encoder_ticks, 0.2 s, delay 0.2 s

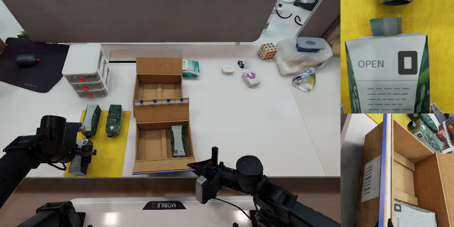R joints 44 39 8 8 -21 -63, 154 -76 101, 37 85 -38, 68 4 74, 4. L joints 3 63 36 -46 -1 5, 211 318 44, 24 2 -97, -1 -100 -2, 61. Camera 0 -4 704, 50 -1 -86, -1 -100 1
2544,2495,2136,2140,1812,1328,4,2085,2762,2452,1523,2041,2101,61

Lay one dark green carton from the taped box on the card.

2544,2495,2136,2140,1812,1328,0,2080,2767,2450,1531,2050,2101,63
